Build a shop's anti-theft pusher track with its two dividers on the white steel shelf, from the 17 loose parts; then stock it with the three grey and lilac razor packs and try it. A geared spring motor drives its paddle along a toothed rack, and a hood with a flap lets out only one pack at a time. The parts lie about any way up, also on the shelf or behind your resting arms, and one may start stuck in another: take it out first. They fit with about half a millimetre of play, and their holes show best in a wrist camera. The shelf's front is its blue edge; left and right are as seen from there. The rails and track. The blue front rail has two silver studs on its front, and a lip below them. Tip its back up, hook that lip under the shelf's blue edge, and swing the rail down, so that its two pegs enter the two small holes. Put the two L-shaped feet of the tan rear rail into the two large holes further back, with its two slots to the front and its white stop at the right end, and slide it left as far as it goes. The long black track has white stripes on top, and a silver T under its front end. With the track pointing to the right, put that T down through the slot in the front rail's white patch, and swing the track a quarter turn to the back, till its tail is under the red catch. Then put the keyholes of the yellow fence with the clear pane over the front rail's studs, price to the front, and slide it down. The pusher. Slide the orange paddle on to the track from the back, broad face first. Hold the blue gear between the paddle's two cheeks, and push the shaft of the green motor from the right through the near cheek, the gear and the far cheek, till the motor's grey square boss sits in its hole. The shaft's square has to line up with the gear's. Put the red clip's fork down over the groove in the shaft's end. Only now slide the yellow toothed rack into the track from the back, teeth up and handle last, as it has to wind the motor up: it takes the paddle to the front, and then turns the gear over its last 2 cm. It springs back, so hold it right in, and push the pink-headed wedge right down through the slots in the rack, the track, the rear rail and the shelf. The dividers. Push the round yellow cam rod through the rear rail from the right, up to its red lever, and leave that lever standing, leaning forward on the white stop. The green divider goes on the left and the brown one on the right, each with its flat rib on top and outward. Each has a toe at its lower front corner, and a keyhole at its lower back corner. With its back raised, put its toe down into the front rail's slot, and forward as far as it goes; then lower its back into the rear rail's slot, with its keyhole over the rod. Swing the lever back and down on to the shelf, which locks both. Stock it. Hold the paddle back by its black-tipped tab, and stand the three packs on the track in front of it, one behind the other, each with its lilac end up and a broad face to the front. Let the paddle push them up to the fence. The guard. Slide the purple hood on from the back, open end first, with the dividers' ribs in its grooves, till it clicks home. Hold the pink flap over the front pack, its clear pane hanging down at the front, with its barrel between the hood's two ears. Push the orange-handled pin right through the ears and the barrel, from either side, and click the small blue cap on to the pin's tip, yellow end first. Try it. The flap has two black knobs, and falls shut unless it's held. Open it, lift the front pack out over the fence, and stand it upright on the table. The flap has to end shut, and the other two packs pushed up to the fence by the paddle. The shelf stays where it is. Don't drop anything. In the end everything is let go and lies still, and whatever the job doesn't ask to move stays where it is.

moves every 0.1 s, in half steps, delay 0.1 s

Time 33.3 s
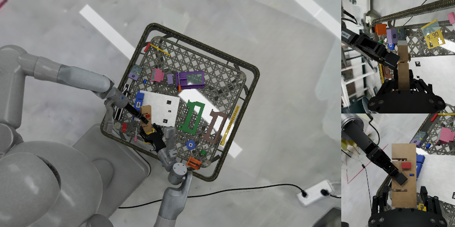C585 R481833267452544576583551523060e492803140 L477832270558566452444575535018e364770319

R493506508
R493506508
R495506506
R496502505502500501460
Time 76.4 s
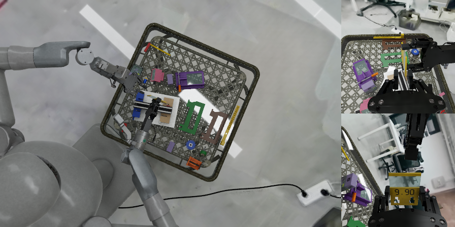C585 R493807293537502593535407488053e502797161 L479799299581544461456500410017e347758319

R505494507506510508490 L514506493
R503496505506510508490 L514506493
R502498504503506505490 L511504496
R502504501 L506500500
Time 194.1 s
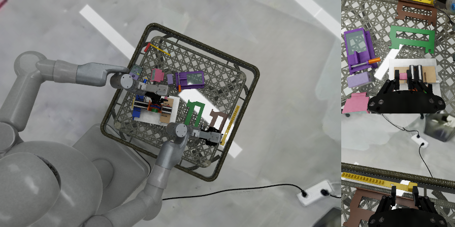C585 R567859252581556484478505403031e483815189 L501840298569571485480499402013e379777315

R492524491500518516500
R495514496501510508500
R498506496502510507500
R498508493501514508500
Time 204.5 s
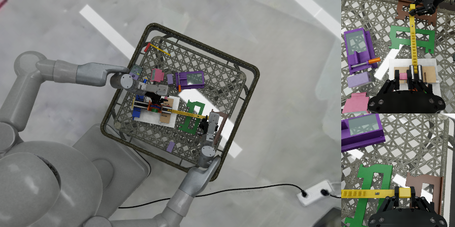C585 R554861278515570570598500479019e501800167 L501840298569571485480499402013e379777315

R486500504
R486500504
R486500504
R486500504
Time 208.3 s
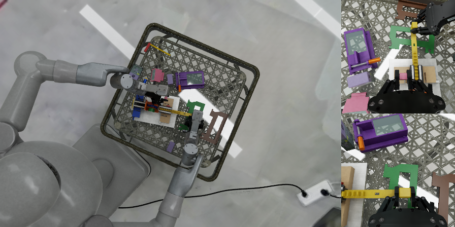C585 R537860281517569571598499478020e497805162 L501840298569571485480499402013e379777315

R479502506
R479502506
R482502505
R482502505
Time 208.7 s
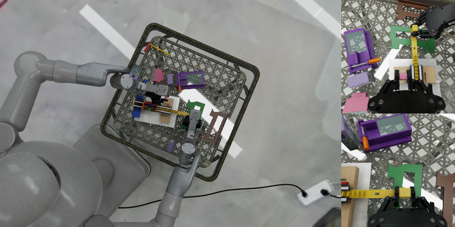C585 R534860282516569571598499479020e496806161 L501840298569571485480499402013e379777315

R481502507
R481502507
R480502504
R480502504
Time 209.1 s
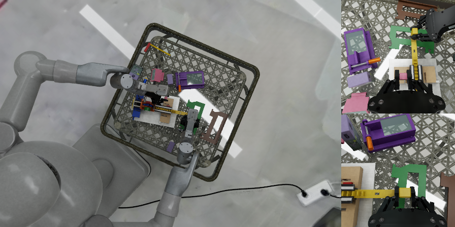C585 R532860282516569571598499479020e495807161 L501840298569571485480499402013e379777315

R482502505
R482502505
R480502504
R480502504
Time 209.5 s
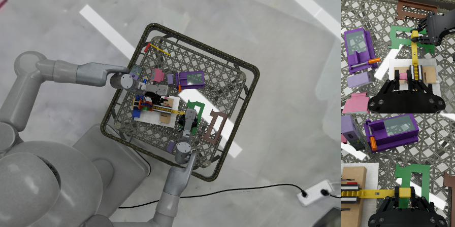C585 R529860283516569571598499479019e495808161 L501840298569571485480499402013e379777315

R486502504
R492502503
R496502502
R496502502
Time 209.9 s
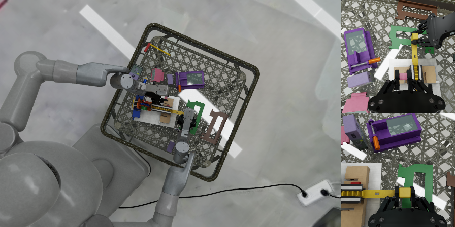C585 R528860283516569571598499479019e494808161 L501840298569571485480499402013e379777315

hold
hold
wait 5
R495500503502498501490
R488500505
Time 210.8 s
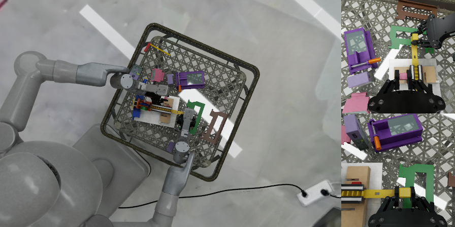C585 R527860284515569571598500480019e494808161 L501840298569571485480499402013e379777315

R489498506
R488498505
R486498504501498498490
R486498504
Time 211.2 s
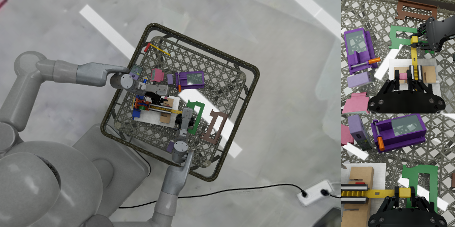C585 R525861284514568572598500480019e494809161 L501840298569571485480499402013e379777315

R486498504
R486498504
R487500502
R483500504
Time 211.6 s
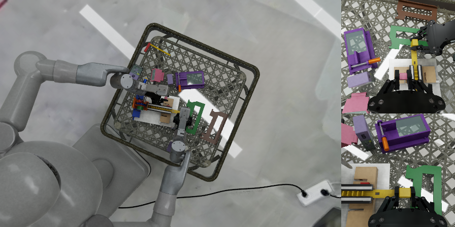C585 R523860285515568572598499480019e493809161 L501840298569571485480499402013e379777315

R480500504
R479500506
R479500506
R478500504
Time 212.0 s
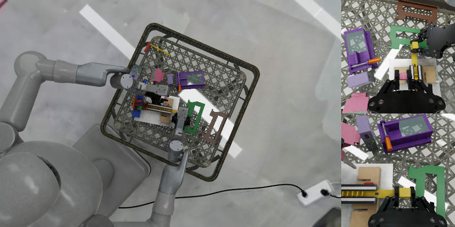C585 R521860285515568572598499480020e492810161 L501840298569571485480499402013e379777315

R480500504
R486500504
R493500502
R493500502
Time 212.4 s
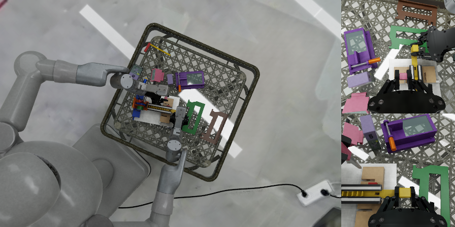C585 R519860286515568572598499480019e492811161 L501840298569571485480499402013e379777315

R493500502
R493500502
R493500502
R493500502
R493500502
R493500502 L508490475
R493500502 L513484455501498498490
R493500502 L515480447
R493500502 L508490467
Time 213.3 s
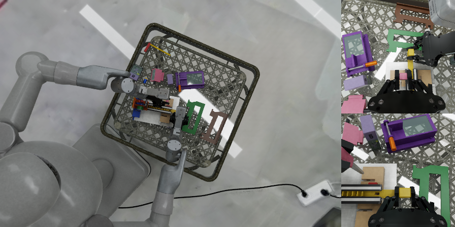C585 R519860286515568572598499480019e492811161 L503838293570571486481500402013e380778315

R493500502 L506506478
R493500502 L504520483
R493500502 L506522481
R494500500 L503520487
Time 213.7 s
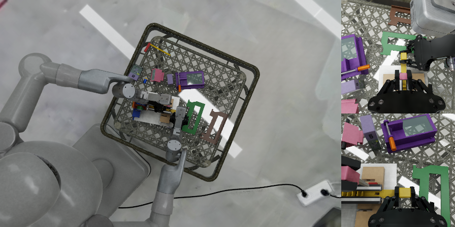C585 R519860286515568572598499480019e492811161 L504839288570570486480500402013e382779314

R494500500 L504516490
R493500502 L502516491
R494500500 L501512493
R494500500 L500514497
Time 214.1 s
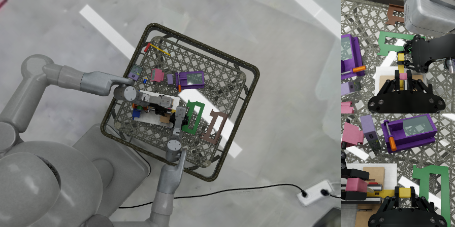C585 R519860286515568572598499480019e492811161 L505841286570570486480500402013e383781313

R494500500 L500516500
R496500502 L498514499
R496500502 L497510497
R496500502 L498506499
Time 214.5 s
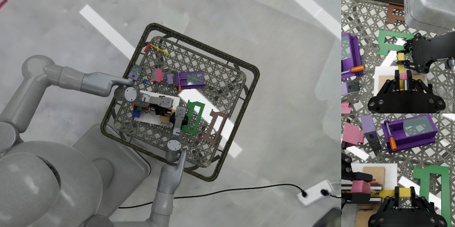C585 R519860286515568572598499480019e492811161 L505843286570570486481500402013e384782313

R496500502 L498506499
R496500502 L498504499
L498504499
hold
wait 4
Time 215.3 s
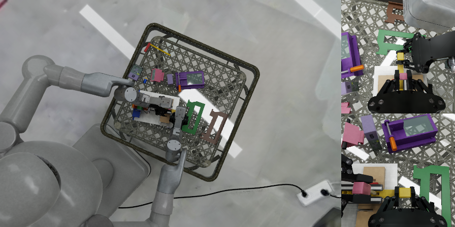C585 R519860286515568572598499480019e492811161 L505844286570570486480500402013e384782312

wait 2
L499504502502500501490
L499508502503500503490
L502508501
L502506501
L499506502
L500508500
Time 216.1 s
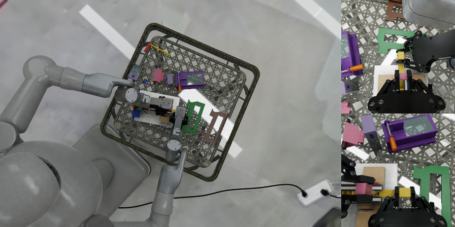C585 R519860286515568572598499480019e492811161 L505845286569571487480501402013e384782312

L500508500
L500508500
L500508500
L500510500
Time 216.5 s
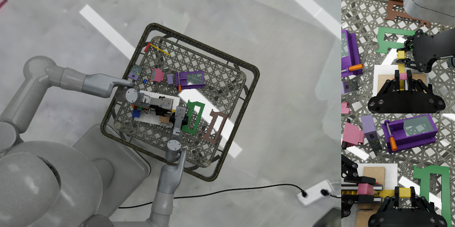C585 R519860286515568572598499480019e492811161 L505847286569571487481501402013e384783312

L498512499
L498516499
L499516502
L499516502
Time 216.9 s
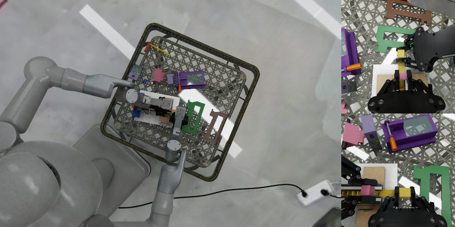C585 R519860286515568572598499480019e492811161 L505849286569571487480501402013e385784311

L499516502
L499516502
L499516502
L499520502
